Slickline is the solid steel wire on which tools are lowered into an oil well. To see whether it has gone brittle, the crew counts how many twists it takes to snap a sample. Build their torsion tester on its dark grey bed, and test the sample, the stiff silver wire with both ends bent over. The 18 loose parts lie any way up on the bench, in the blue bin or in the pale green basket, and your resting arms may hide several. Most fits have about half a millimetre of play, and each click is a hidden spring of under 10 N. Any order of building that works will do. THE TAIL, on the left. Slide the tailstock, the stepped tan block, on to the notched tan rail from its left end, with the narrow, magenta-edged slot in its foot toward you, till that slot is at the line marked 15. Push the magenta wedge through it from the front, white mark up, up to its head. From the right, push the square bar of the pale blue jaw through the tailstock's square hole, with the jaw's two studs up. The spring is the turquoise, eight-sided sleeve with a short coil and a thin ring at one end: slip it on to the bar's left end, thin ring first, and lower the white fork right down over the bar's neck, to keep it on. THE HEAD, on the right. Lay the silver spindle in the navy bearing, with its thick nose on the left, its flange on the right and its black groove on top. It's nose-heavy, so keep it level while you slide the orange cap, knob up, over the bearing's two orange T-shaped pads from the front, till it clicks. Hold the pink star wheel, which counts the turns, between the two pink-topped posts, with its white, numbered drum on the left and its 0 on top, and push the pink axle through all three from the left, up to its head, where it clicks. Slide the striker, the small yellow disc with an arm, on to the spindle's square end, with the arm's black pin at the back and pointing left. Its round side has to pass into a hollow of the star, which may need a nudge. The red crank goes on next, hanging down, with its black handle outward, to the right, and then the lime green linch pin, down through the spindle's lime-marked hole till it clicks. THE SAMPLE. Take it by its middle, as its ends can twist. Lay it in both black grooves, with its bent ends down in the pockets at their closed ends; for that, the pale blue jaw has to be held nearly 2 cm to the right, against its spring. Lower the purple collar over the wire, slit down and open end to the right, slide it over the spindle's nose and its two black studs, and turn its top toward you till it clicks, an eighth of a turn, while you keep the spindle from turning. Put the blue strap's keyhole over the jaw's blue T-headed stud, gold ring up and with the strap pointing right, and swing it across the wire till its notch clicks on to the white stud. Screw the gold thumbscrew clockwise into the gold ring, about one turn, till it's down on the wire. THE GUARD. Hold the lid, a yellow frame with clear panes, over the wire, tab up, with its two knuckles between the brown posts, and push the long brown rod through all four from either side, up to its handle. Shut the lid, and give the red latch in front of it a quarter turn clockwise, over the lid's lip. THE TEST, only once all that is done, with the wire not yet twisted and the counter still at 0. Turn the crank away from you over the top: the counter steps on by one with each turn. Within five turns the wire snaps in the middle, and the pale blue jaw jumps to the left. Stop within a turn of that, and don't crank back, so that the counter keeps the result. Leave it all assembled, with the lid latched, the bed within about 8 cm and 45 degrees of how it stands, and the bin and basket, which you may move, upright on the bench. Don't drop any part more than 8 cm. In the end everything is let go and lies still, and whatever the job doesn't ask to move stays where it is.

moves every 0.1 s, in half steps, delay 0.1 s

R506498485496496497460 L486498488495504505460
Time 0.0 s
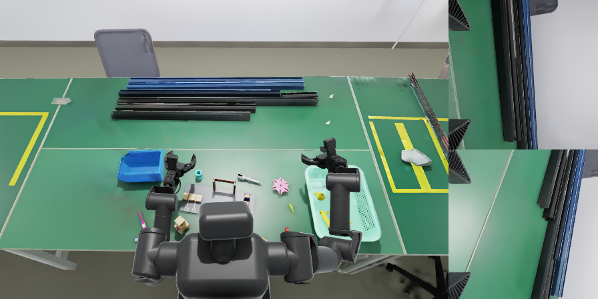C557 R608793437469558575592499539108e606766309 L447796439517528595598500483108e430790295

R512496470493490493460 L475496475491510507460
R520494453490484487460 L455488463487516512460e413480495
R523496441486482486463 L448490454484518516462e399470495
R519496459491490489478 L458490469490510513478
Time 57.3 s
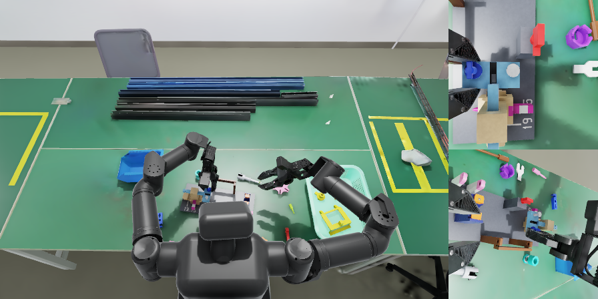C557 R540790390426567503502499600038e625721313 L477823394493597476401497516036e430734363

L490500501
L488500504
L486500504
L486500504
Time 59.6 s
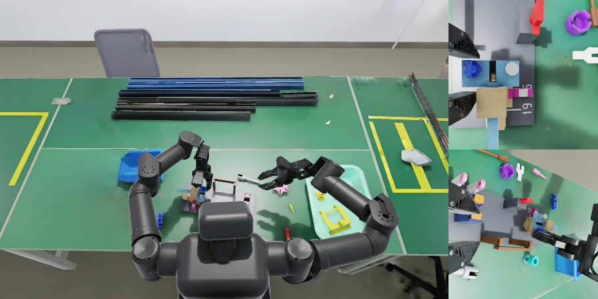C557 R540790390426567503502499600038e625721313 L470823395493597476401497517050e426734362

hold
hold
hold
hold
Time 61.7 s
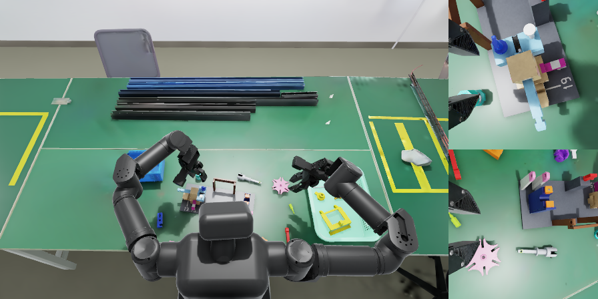C557 R577789386459591512526499597038e629715298 L465815407512599505412509546055e409730356

R502496502 L488512516518522484500
R500496502 L488514514520522483500e447500466
R501496504 L488514516522522483500e445494463
R501498504 L480518517524526483500
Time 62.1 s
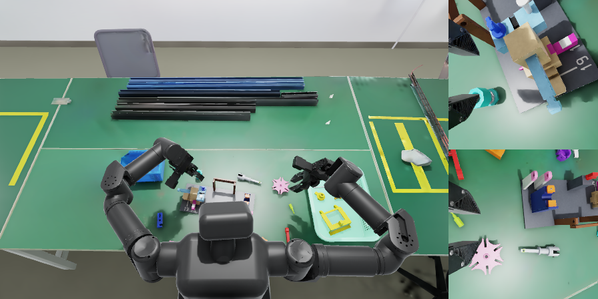C557 R578789386460591512526499596038e629714297 L463818411526595516421511561055e399733350

L480518519525528479500
L476524517527530478500
L474528517529532478500
L475530513525530479500
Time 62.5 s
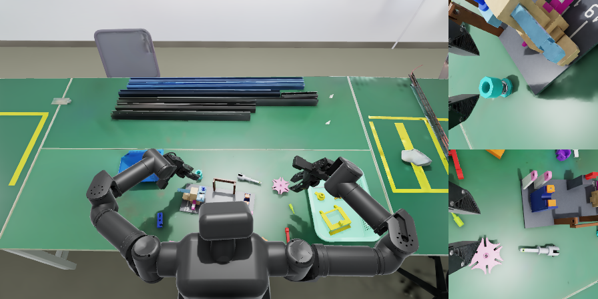C557 R578789386460591512526499596038e629714298 L460820417545585528438507578055e388734340

L475530513522526481500
L480528515518520486500
L485526512515514488500
L495526511509508493500
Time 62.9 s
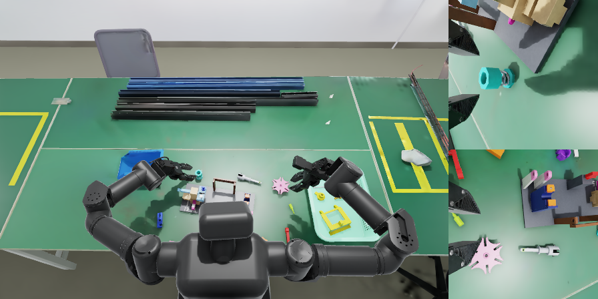C557 R578789386460591512527499596038e629714298 L457825420561573531455500589055e384738334

L505528511505506495500
L509516507
L500508502
hold
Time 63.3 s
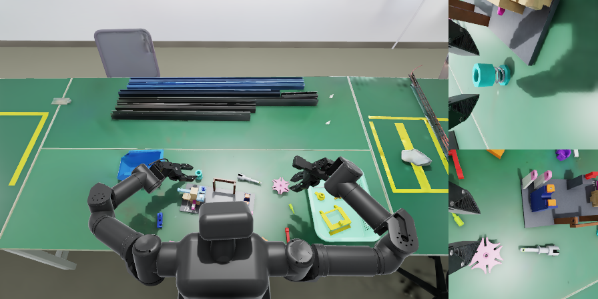C557 R578789386460591512527499596038e629714298 L457828422565570531458499591055e386741334

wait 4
L508512503500498500500
L517524506
L516518502500498500500
L512516502
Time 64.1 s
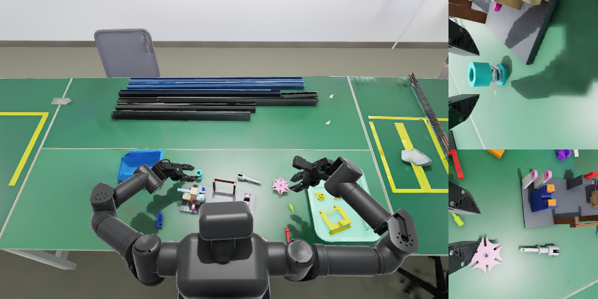C557 R578789386460591512527499596038e629714298 L459831422564570532457498590055e388743335

L513516504
L515516504
L511512505
L509510505
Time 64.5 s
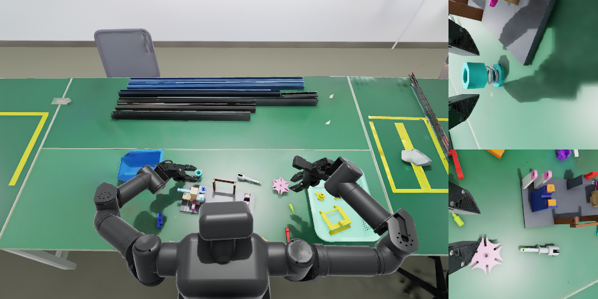C557 R578789386460591512527499596038e629714298 L461834423564570532457498590055e390744337

L509510505
L509512505
L511512505
L506508501
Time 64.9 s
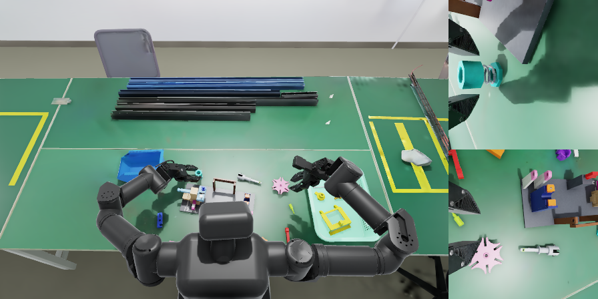C557 R578789386460591512527499596038e629714298 L463836424564570532457498590055e391746338

hold
hold
L500500500500500500460
L500500500500500500460
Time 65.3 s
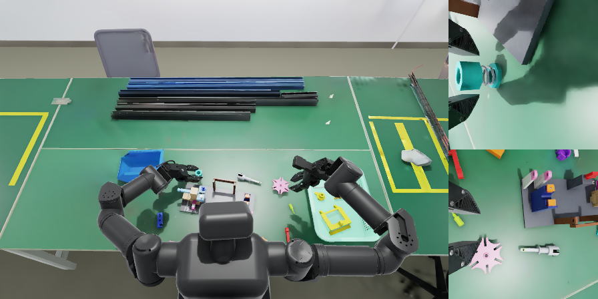C557 R578789386460591512527499596038e629714298 L464836424564570532457498590050e392746338

L500500500500500500460
L500500500500500500464
L500500500500500500464
L500500500500500500464
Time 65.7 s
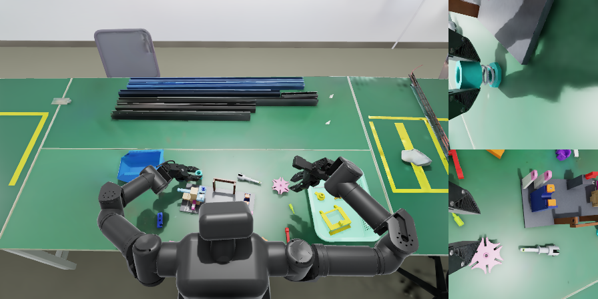C557 R578789386460591512527499596038e629715298 L464837424564570532457498590037e392746338

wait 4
R482504498499502504468 L500482500
R464510499495506507468 L500462500
R435518494491508511476 L496432499495498495490
R417522495490510513493 L492414497493496489490
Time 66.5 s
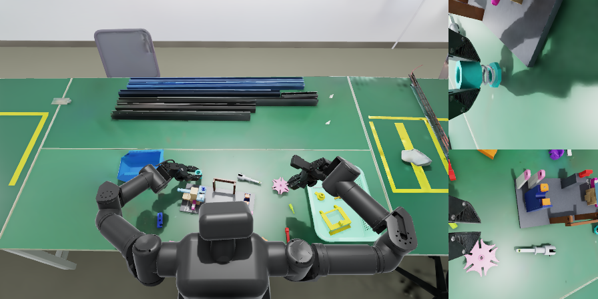C557 R573790387457590512530501595009e629715300 L464832423564570531457500590037e390744337

R394530491486514518500 L481394492488490481490
R378534491485516522500 L476382485483486474490
R369538489485516522500 L470388484480482470490
R370540491483518522500 L467402482480482468490e463454464
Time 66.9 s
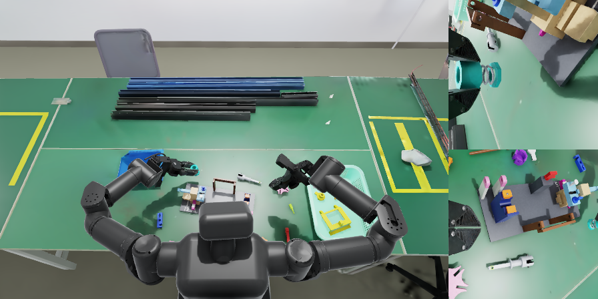C557 R551795387446584511540514590003e626718311 L460813420572563529451518585037e383736332

R369540489483518522500 L467434480478482469490e472466467
R370540491483518522500 L463458481478482471490
R369540489483518524500e466526563 L465480476476482471490
R372540490483518524500e461528559 L463492477476482471490
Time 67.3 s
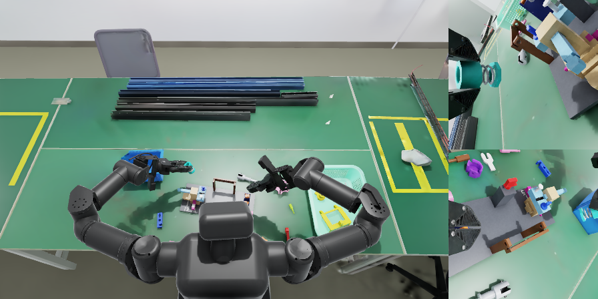C557 R524802386435575511549531582003e620724323 L454800416581550530447543573037e377731326

R382540491482516520500 L465498478478482473490
R380536491484516520500 L465500480478482473490
R396536487486514518500 L471500480481484474490
R411534485486512516500 L473502481481486478490
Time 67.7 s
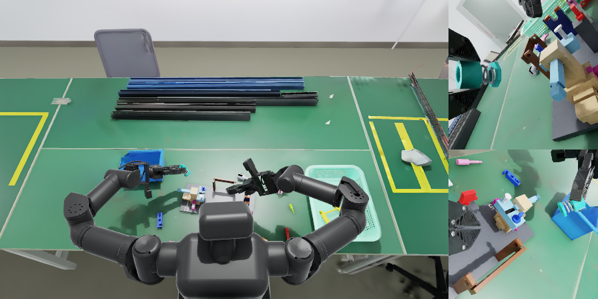C557 R500808386425565513553546571003e612731334 L447799412587538533450564558037e375731320

R434530490489508511500 L476502483483488480490
R444526491493506509500 L476502485485488480490
R459522495495504505500 L478502485486488482490
R467520494494502503500 L480502484486490484490
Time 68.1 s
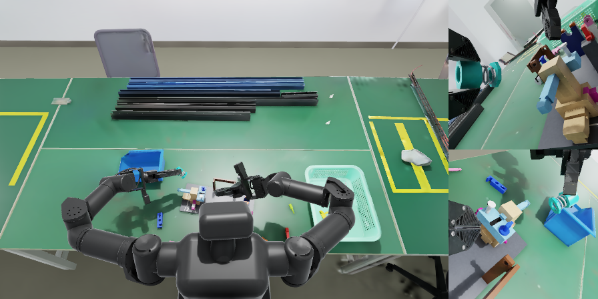C557 R487812386421560514553554566003e606738339 L443799409588528537456577546037e373732317

R482512498 L469504478478484471490
R492508497 L454510470469476460490
R498506498 L447542462464474458490
R499504496 L451560464467476460490
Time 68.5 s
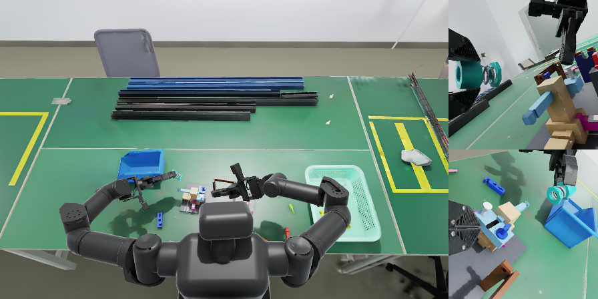C557 R483814386421560514553555565003e603740340 L436799404588514545471592526037e373734314

R499504496 L464574468470480468490
R499504496 L471576476476484473490
R499504496 L483564480483488480490e523538523
R499502496 L492556483486490486490e521530520
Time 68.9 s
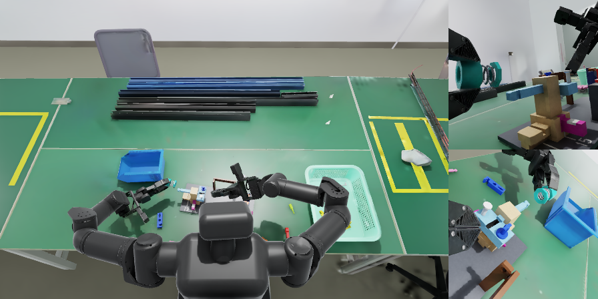C557 R483814385421560514553555565003e603741340 L428812399583503556492599506037e376742315

L503536490491494491490
L513524492493496493490
L511512495
L506504497
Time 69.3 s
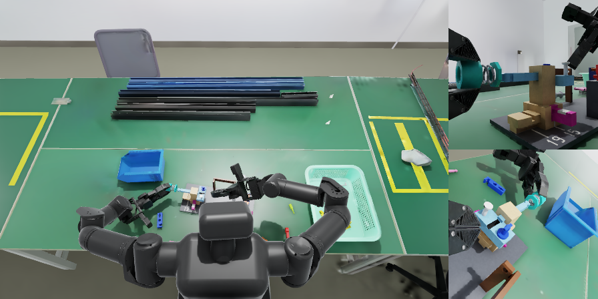C557 R483815385421560514553555564003e603741340 L429819397581502559498600499037e378746317

hold
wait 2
R494508503
R486516504
R480520505
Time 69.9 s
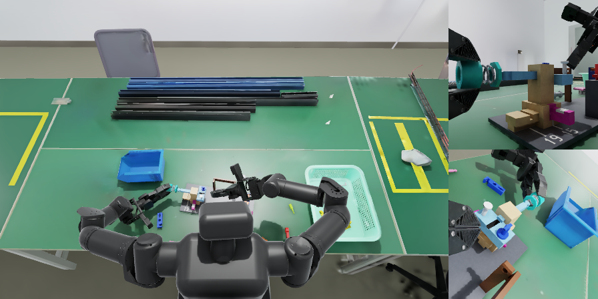C557 R483815385421560514553555564003e602741341 L429819397581502559498600499037e379746317

R480520505
R488512504500502500500
R492510503
R490510503
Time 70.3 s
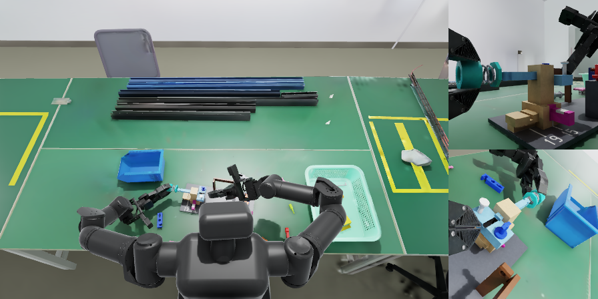C557 R480818386421560514553556564003e599744342 L429819397581502559498600499037e379746317

R488512504498500502500
R492510501
R494508501
R492504503
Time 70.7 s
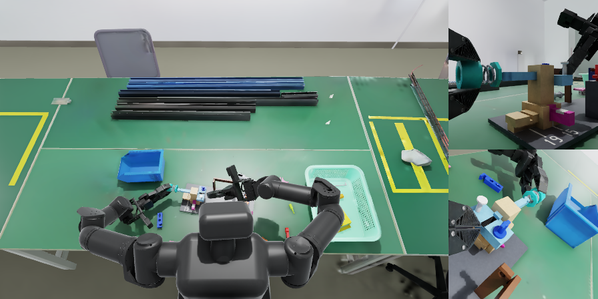C557 R478820386420559514553557563003e598745343 L429819397581502559498600499037e379746317

R492504503
R492504503
R494502503
hold
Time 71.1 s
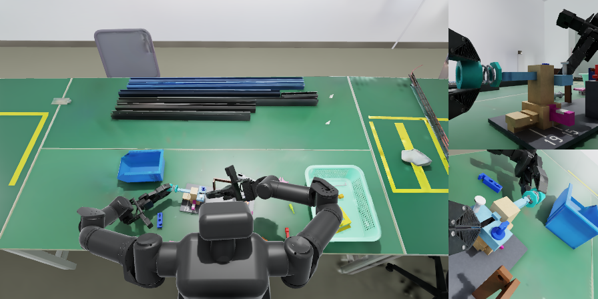C557 R476821386420559514553557563003e597746343 L429819397581502559498600499037e379746317

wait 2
L500502498
L498506496500500498490
L498506496
L498504496
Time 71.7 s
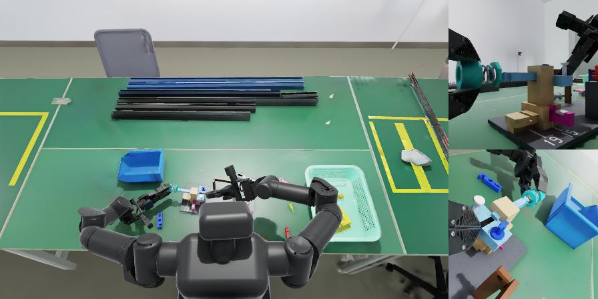C557 R476821387420559514553557563003e597746343 L429819397581501559499600499037e379747318

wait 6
L500502500
L500504498
hold
hold
hold
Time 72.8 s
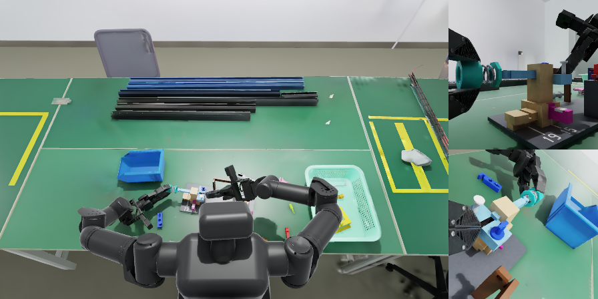C557 R476821387420559514553557563003e596746343 L429820396581501559499600499037e379747318

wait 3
L502500502
L502498502
L504498501
L506498501
L506498501
L506498499
L508498499
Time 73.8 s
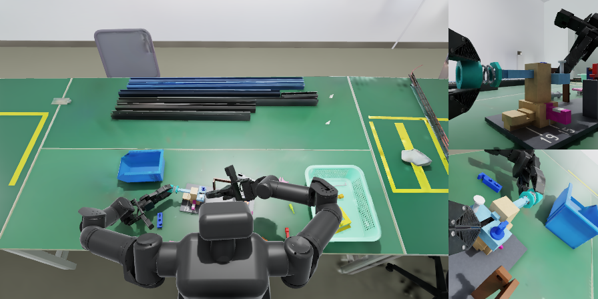C557 R476821387420559514553557563003e596746343 L431820396581501559499600499037e379747318

L508498499
L508498501
L508498501
L508498499
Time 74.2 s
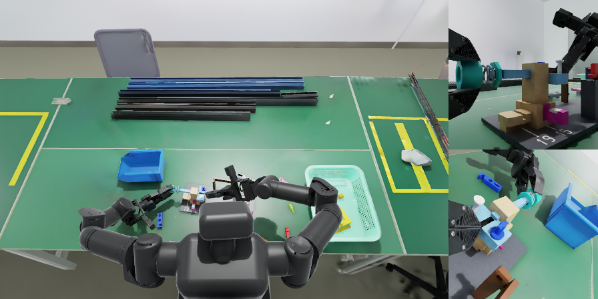C557 R476821387420559514553557563003e596746343 L432820396581501559499600499037e379747317

L508498499
L508498499
L508498501
L506498501
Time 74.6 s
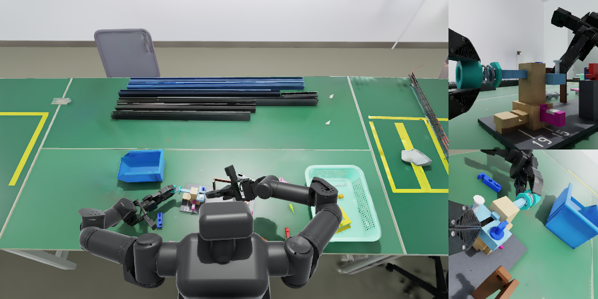C557 R476821387420559514553557563003e596746343 L434820395581501559499600499037e379747317

L508498499
L510498499
L512498498
L512498498
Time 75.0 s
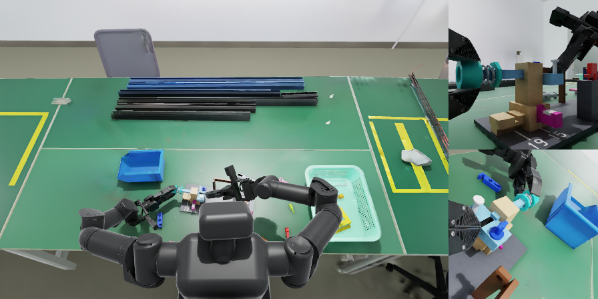C557 R476821387420559514553557563003e596746343 L436820395581501559499600499037e378747316

L512498498
L512498498
L510498499
L510498499
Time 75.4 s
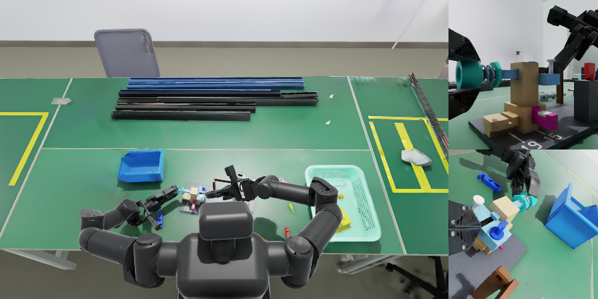C557 R476821387420559514553557563003e596746343 L439820395581501559499600499037e378747316

L512498498
L512498498
L512498498
L512498500
